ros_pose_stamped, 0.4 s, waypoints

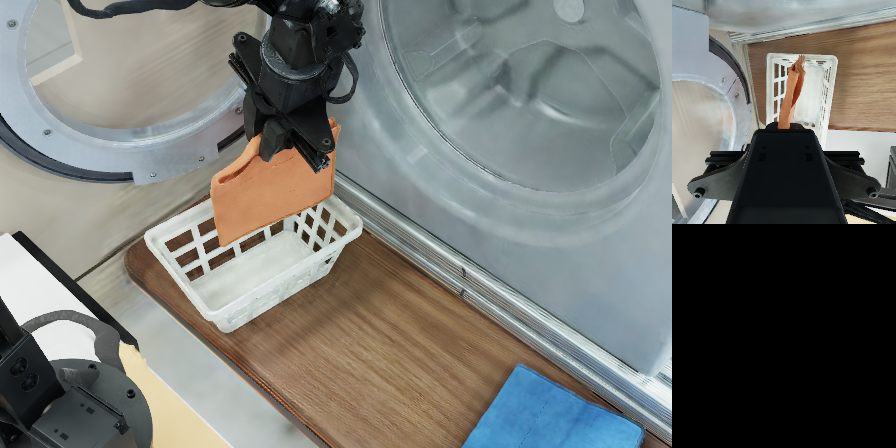R 238 89 173, 8 32 -94, -12 -94 -33, 9. Camera -55 -248 582, 48 45 -75, 69 -73 0
pose: {position: {x: 0.2379, y: 0.0888, z: 0.1733}, orientation: {x: -0.983, y: 0.065, z: -0.027, w: 0.167}}
gripper: {position: 0.0089}

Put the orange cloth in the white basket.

pose: {position: {x: 0.2310, y: 0.0836, z: 0.1198}, orientation: {x: -0.983, y: 0.067, z: -0.012, w: 0.168}}
gripper: {position: 0.0000}
